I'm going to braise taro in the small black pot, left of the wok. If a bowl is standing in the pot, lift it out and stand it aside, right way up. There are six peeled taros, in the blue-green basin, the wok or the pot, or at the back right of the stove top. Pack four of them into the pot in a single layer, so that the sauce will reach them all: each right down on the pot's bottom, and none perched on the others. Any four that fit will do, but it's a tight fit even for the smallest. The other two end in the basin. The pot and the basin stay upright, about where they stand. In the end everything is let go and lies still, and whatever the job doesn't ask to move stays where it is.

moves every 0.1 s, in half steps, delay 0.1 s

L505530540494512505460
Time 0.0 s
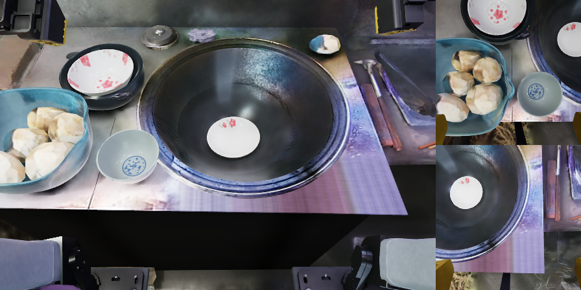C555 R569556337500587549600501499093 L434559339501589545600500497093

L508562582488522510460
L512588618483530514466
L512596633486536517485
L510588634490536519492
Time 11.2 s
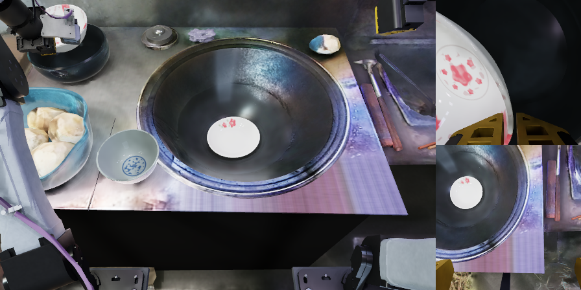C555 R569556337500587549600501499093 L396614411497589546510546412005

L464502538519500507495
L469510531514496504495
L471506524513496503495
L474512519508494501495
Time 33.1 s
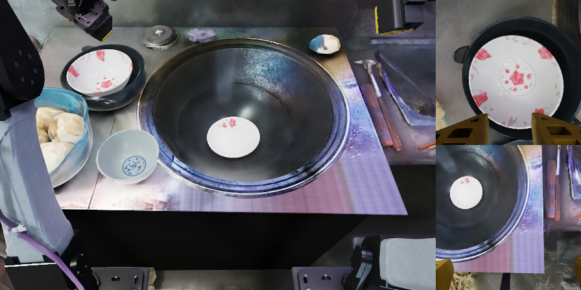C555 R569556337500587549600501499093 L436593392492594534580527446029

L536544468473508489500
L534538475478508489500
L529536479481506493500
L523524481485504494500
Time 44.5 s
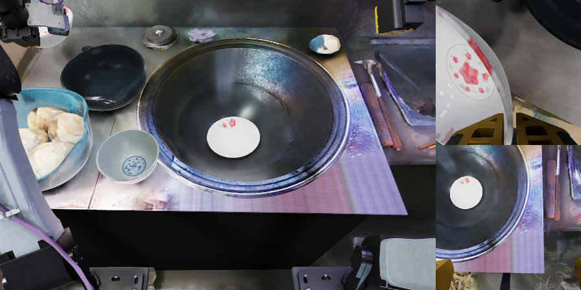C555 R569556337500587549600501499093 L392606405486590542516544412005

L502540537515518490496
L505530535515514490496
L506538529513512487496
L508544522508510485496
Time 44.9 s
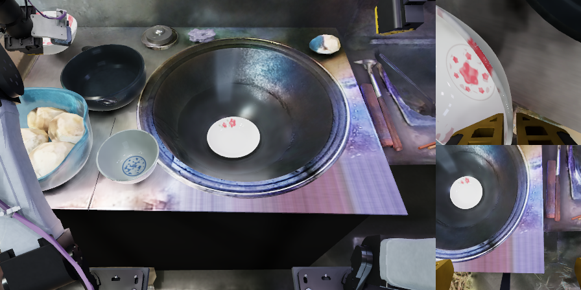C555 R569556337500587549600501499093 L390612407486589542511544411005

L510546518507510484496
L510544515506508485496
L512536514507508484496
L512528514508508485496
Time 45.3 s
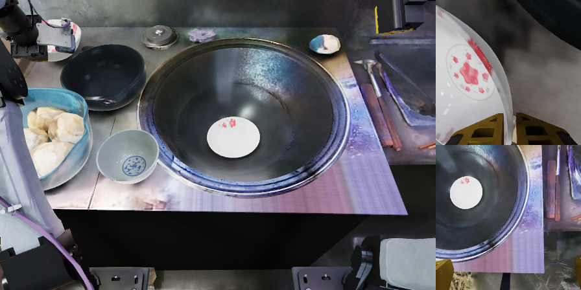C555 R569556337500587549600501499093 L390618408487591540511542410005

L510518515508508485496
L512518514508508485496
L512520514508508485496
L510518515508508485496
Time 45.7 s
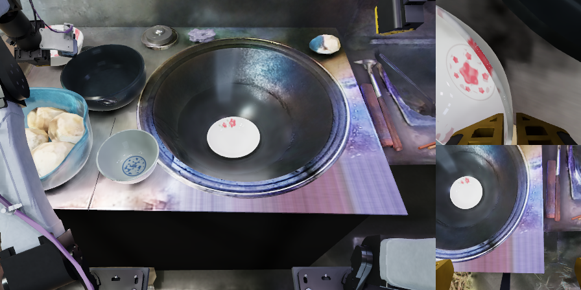C555 R569556337500587549600501499093 L390622408488591539511540409005

L510516515510508484496
L510514515508508485496
L510514512508508485496
L512512511508508485496
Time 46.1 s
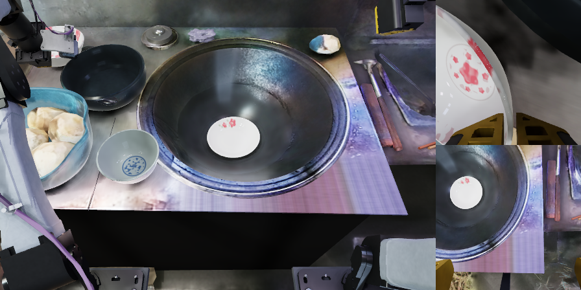C555 R569556337500587549600501499093 L390623408488591540511541409005

L512512508507508484496
L512512508508508485496
L512512508508508485496
L512512508507506486496
L515510506505506488496
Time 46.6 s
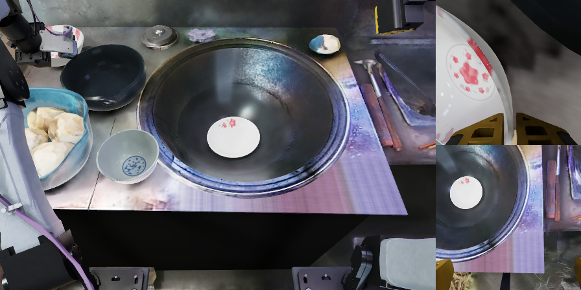C555 R569556337500587549600501499093 L389623409490590541511542410005

L517508504502504490496
L515506503501504492496
L513504500
L509502498
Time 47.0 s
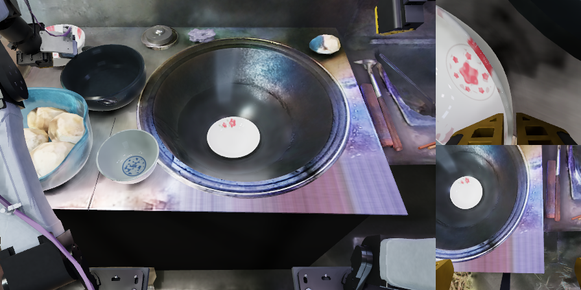C555 R569556337500587549600501499093 L390624410494590544511544411005

L506502498
L505502496
L505502496
L505502496
L505502496
L505502496
L505502496
L505502496
L503502497
L503502497
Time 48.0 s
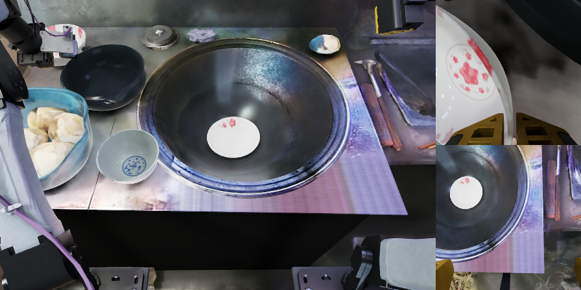C555 R569556337500587549600501499093 L390624410495590544511544411005

L502502496
L502502496
L502502496
L502502496498500501516
L500502497498500501516
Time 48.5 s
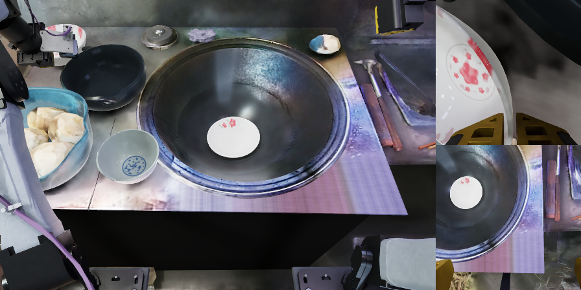C555 R569556337500587549600501499093 L391624410495590544511544411006

L499502496498500501512
L496502495
L496504495
L496504495
L498480486
L498458476500496503500
L500428459498494501540
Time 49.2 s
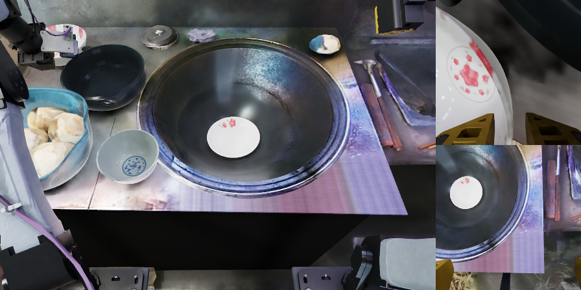C555 R569556337500587549600501499093 L391625410497590543511543411019

L499390449500492503540
L495358429493486501540
L493348407485480497525
L490372376475474492515
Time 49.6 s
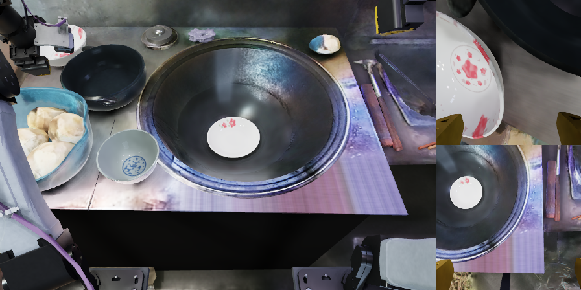C555 R569556337500587549600501499093 L393614403497592540513540409074

L488396351468470490500
L493428329464466488500
L498456319463464487500
L503484318461462488500
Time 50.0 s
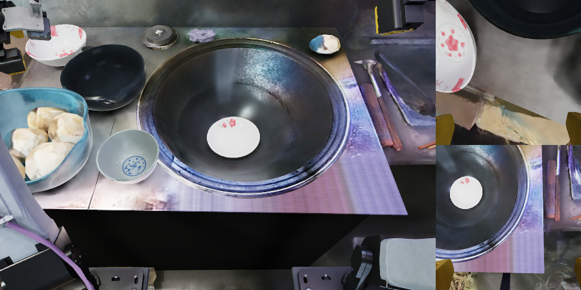C555 R569556337500587549600501499093 L392601385499596528526527407082

L502496327464462488500
L498502348470464492500
L497504368475468495500
L495502400480474498500
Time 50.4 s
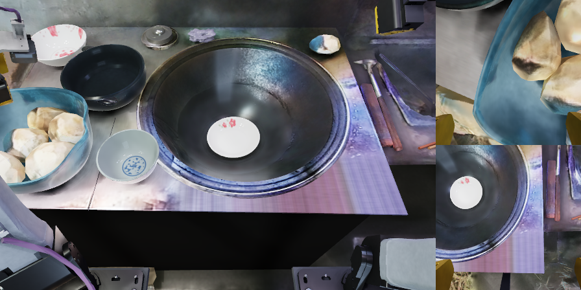C555 R569556337500587549600501499093 L393602360504599511543508410082

L499498423484480500500
L498492450490486500500
L499488464494490502500
L497482474495492504500
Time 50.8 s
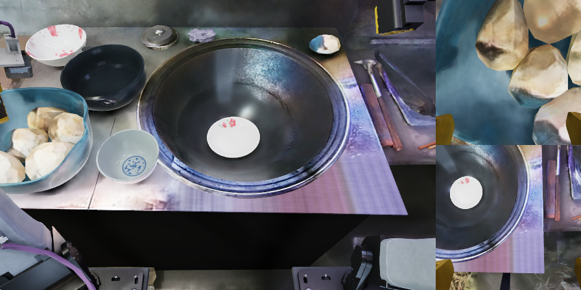C555 R569556337500587549600501499093 L393605351506600505550501413082

L498482476495494504500
L496480477497494505500
L496480477497494505500
L498484478497496503500
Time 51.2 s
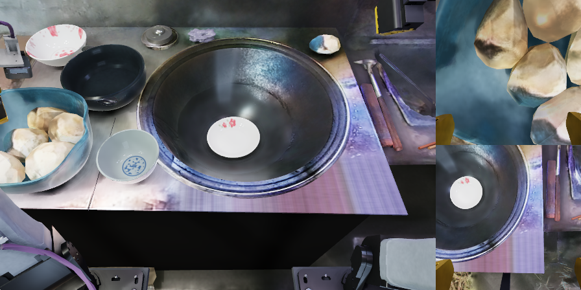C555 R569556337500587549600501499093 L393604351505600504551501414082

L499490483
L501500489
L502504493
L502504499
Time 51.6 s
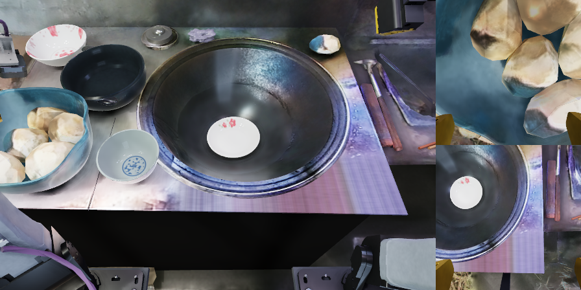C555 R569556337500587549600501499093 L393602348504600504552501415082

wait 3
L501530494492500494500
L501556486484498490500
L504576483477498485500
L509590482475500482500
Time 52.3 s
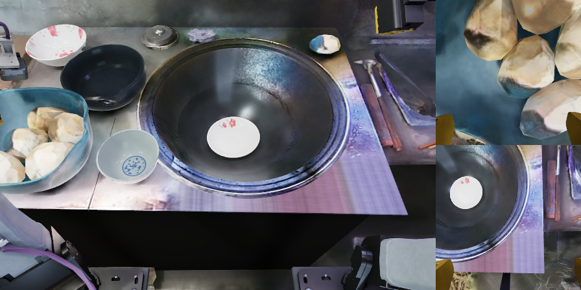C555 R569556337500587549600501499093 L393604347505600501552498415082

L507572486480500485500
L511560491483502488500
L512550498487502490500
L514554498485504489500
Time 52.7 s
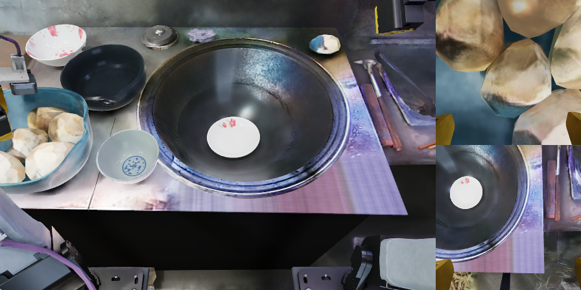C555 R569556337500587549600501499093 L394612345511599492552487416082

L514550498487504490500
L513546497488502492500
L512542495488502492500
L509542495488502492500
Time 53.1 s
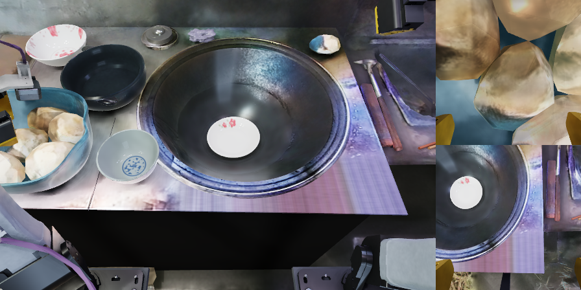C555 R569556337500587549600501499093 L395616344514598488552483416082

L509544495488502492500
L509544492488502492500
L511542494488502492500
L509538495489502493500
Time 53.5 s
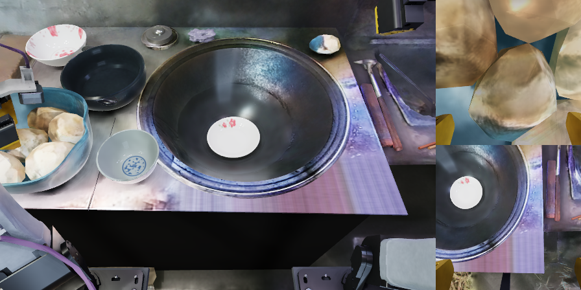C555 R569556337500587549600501499093 L395619344516598486551479417082

L509534498491502492500
L509528498492502494500
L509526498493502495500
L507524499493502495500
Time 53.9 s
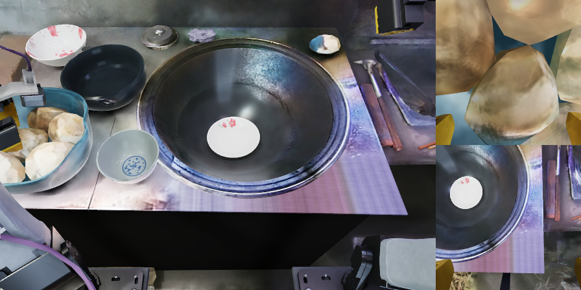C555 R569556337500587549600501499093 L395620343517597484551478417082

L509524498493502495500
L507522499495502497500
L504514499
L503506500
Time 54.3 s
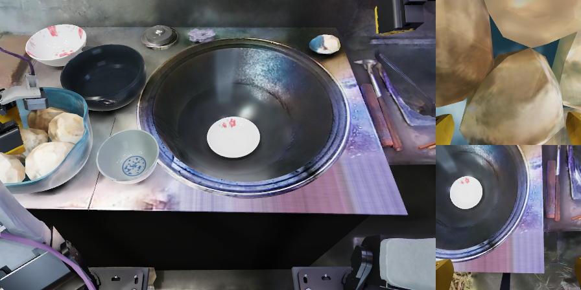C555 R569556337500587549600501499093 L396623343519596482551474418082

hold
L501502502500500500460
L500502503500500500460
L501500502500500500460
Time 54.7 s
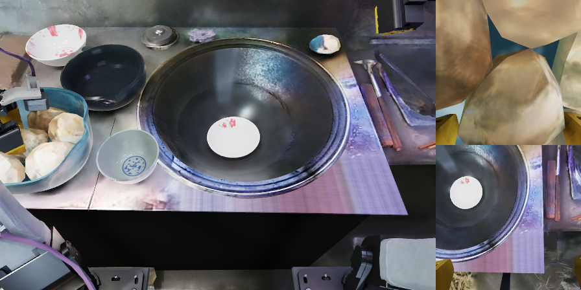C555 R569556337500587549600501499093 L396623342519596481551474418076

L501500502500500500460
L501500502500500500460
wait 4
L502474506508502504490
L504448507515502508490
L505424512523504515490
L504398515531504518490
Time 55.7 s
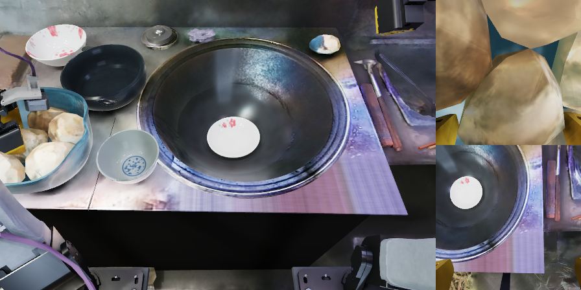C555 R569556337500587549600501499093 L396623342518597481551475417076

L507374518535504520490
L507362518538502521490
L505366512537502519490
L504376507534502516490
